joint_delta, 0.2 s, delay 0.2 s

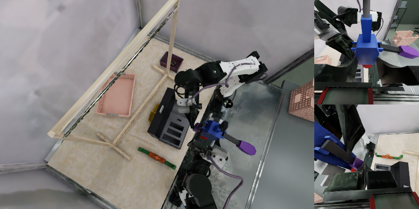R joints 45 87 99 -50 -65 -15, 130 40 362, -41 88 -26, 89 31 -34, 0. L joints -45 48 77 -34 44 3, 68 66 423, 0 -100 -6, -100 0 1, 62. Camera 206 209 1007, 14 -27 -95, -89 -46 0

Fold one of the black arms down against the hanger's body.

R502496495511490509500 L503504501492469509460
